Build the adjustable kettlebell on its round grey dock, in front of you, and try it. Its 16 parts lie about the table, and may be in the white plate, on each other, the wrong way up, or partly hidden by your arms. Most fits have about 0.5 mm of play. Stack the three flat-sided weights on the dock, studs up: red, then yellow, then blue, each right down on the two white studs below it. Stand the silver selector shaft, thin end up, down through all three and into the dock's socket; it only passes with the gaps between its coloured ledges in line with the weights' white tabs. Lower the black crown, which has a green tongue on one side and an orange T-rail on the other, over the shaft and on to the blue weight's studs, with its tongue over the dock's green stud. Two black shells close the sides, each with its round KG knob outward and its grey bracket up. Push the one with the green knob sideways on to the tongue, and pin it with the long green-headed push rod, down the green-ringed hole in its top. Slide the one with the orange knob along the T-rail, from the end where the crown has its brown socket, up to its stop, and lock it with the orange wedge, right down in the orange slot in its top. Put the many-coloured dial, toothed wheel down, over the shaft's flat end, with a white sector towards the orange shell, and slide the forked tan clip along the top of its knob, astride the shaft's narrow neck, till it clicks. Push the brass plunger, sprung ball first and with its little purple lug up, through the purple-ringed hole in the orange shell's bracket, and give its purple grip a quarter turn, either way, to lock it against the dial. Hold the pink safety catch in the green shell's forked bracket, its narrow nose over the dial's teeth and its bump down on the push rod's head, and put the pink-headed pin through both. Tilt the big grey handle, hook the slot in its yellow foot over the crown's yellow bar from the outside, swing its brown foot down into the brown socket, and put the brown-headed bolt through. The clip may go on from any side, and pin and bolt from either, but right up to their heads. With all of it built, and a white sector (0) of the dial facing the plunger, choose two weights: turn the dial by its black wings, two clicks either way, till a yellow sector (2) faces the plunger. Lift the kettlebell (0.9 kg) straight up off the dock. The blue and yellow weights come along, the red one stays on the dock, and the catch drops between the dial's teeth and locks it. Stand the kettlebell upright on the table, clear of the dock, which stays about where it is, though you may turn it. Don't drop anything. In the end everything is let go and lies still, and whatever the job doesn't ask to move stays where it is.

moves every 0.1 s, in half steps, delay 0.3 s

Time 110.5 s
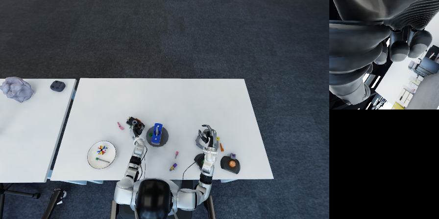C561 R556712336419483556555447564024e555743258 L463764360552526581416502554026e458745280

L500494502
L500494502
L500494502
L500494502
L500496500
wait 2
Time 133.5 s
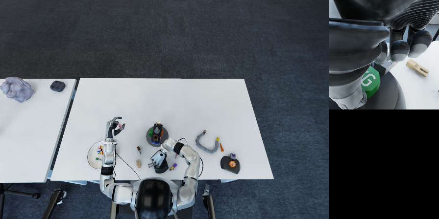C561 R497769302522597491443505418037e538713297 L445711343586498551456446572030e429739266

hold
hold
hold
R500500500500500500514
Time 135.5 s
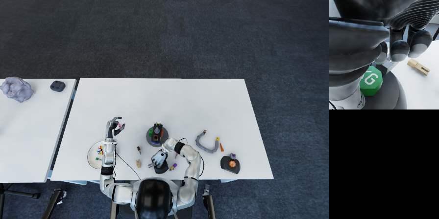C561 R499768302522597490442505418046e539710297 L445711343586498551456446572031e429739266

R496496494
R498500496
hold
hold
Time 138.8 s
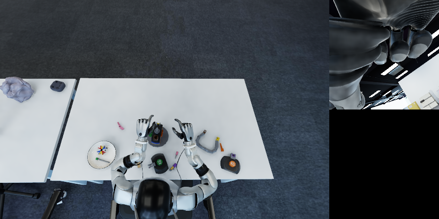C561 R522707340411506545523420556046e563731267 L491707344566531569490413549037e443735288

R607508475488506535500 L577542423536532570505
R587506475492500529500 L563550420538540566500
R549500483499498514500 L541564417536548562500
R523494491 L531566416535554556500
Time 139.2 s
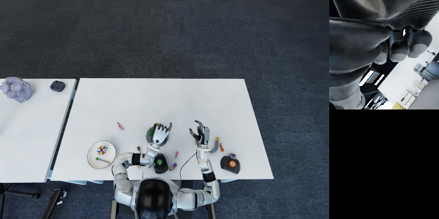C561 R547711338418490556550440563046e565733257 L511711334555544571534411529041e448728295

R506494494 L509576421535560552500
R502498494 L497582424535564550500
R500498496 L480588433533566548500
R500500496 L472592438531568546500
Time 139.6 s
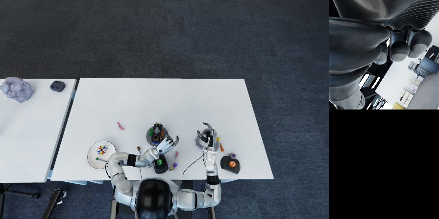C561 R556712336419482556556447564046e566733254 L516723321556551566569428498043e441723295

L461594448529570544500
L453596453527572544500
L450588463527570542500
L448582471525566541500
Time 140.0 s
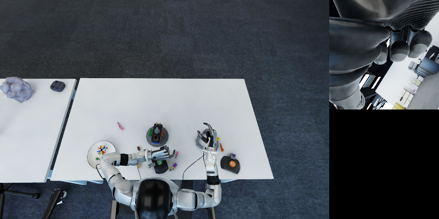C561 R556712336419483556556447564046e566733253 L510738311564557552577453457043e433718293

L451576479520558535500
L453572483518550531500
L465566488511528519500
L478562493509512509500
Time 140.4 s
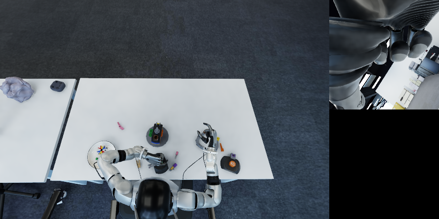C561 R556712336419483556555446564046e566732253 L501753304568566533559478422043e432714293

L490538499e514514505
L496516504e512500507
L500502506
L502500506
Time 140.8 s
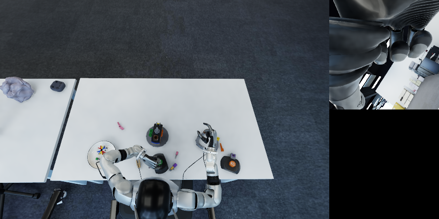C561 R556712336419483556555446564046e566732253 L496764301565571526547488413043e434717294

L504498506
L504498506
L502498506
L502498504
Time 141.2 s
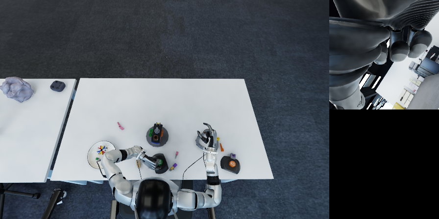C561 R556712336419483556555446564046e566732253 L495765301565571526546490412043e435717295

hold
hold
hold
hold
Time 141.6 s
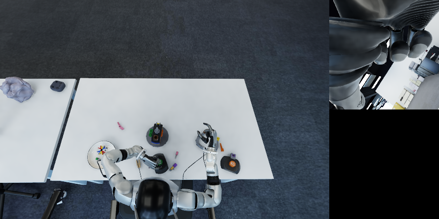C561 R556712336419483556555446564046e566732253 L495765302565571527546490412043e435717295

L500508500
L500516500
L500524500
L498526498498500502500
L496524496498500502493e516506507
L496522496498500502493e516502507
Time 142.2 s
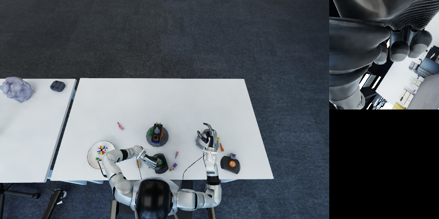C561 R556712336419483556555446564046e566732253 L496766302566570527546490412043e436718295

L496514498498500500460
L494508500498500502461
L496506498498500502468
L496506498500500502468
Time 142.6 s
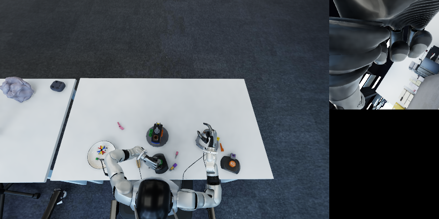C561 R556712336419483556555446564046e566732253 L496769302566571526546490412039e439719296

L496506498500500502468
L496496498
L496486498
L498468498
L502454496
